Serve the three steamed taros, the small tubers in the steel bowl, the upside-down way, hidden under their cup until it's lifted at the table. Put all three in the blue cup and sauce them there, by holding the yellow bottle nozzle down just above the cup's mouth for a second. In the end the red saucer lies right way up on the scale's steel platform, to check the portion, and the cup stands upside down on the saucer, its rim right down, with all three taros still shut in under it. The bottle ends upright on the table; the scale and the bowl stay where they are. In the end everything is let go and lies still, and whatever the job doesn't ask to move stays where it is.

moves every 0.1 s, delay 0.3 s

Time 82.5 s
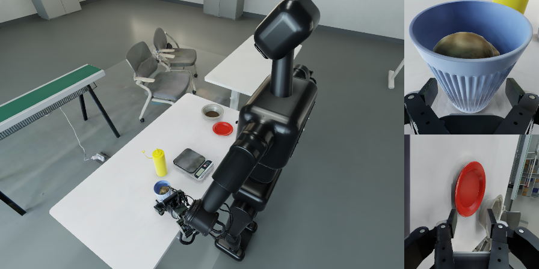C545 R559736504420554524448416515046e634646502 L454748386446547570579499561087e503661318

L509486488
L511483484
L512483483e512485476
L510479484495500502500e512480474
L509477483491498503500
L504468495493500504500
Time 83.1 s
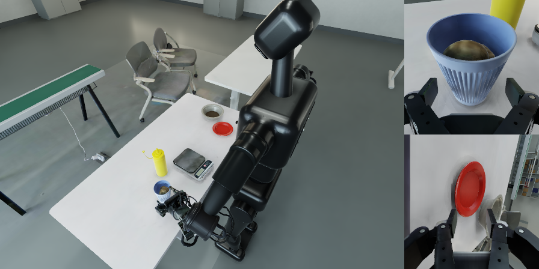C545 R559736504420554524448416515046e634646502 L458741382446546570579499561087e503655313

L499461505496503504500
L493463523503506504500
L488468538508509505500
L490477545512509504500
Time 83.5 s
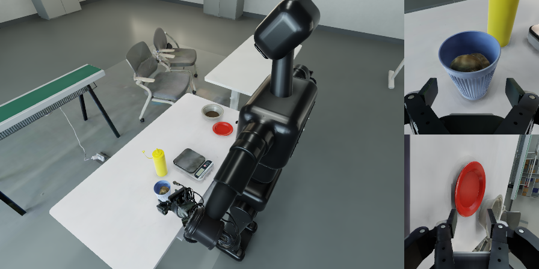C545 R559736504420554524448416515046e634646502 L460730379444551566579509560087e504647306

L491484546513508502500e500523512
L494491541512507501500e503527514
L496495535511506501500
L499498528508505501500
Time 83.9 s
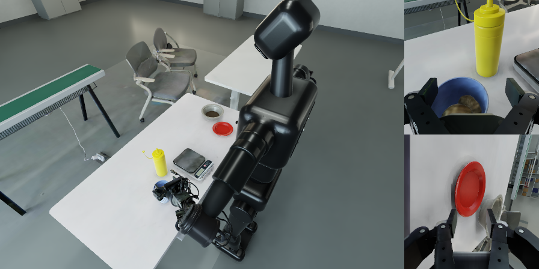C545 R559736504420554524448416515046e634646502 L456719396451538579586505551087e502647308

L497496525507504501500
L499498514504502500500
L499498506e505507502
L499499502e506505499
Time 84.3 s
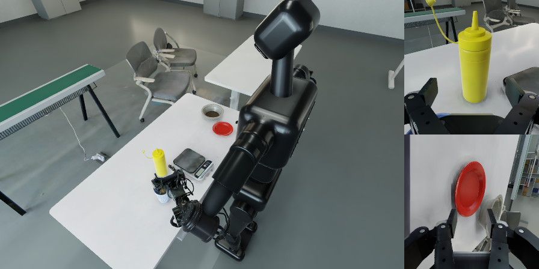C545 R559736504420554524448416515046e634646502 L455718407457528586589500545087e502655313

L502501501
L502501501
hold
hold
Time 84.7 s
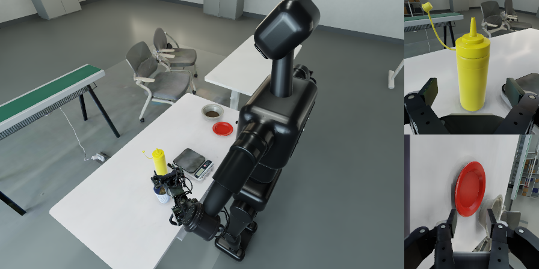C545 R559736504420554524448416515046e634646502 L455718408457526586589500545087e503657314

L495502511
L490504522
L488502528
L488502528
L488503528e498516522
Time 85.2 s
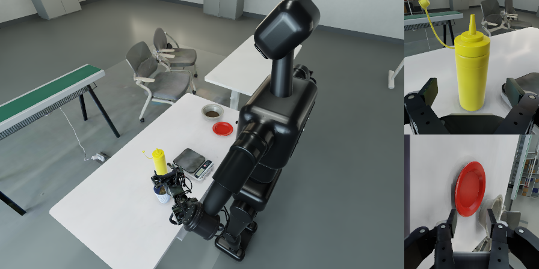C545 R559736504420554524448416515046e634646502 L453719412457527586589500545087e502659317

L488502528e498515524
L488501527
L488501526
L493500516
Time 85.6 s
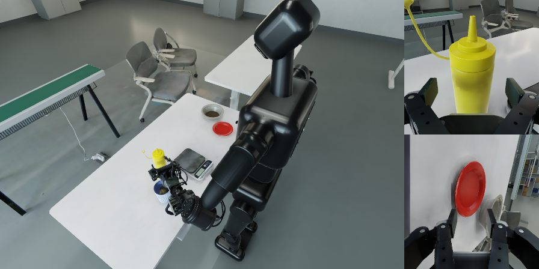C545 R559736504420554524448416515046e634646502 L448721422457527586589500545087e500664325

L498499506
hold
hold
hold
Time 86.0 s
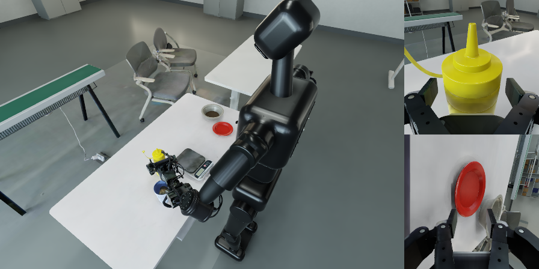C545 R559736504420554524448416515046e634646502 L445721429457526586590500545087e499667331

L500500500500500500460
L500500500500500500460
L500500500500500500460
L500500500500500500460
L500500500500500500460
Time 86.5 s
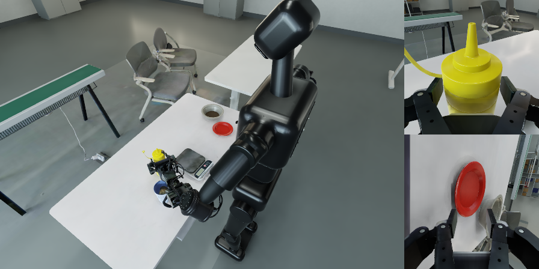C545 R559736504420554524448416515046e634646502 L445721429457526586590500545062e499667331

L500500500500500500460
L500500500500500500460
hold
hold
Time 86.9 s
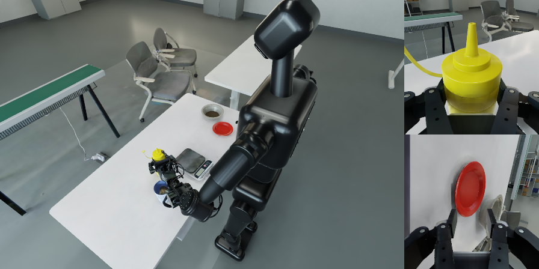C545 R559736504420554524448416515046e634646502 L445721429457526586590500545060e499666331

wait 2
L500487500501500500490
L500474500501500499490
L499470497508496490490
L499474494514493481490
L502476491518492473490
L502473489521492469490
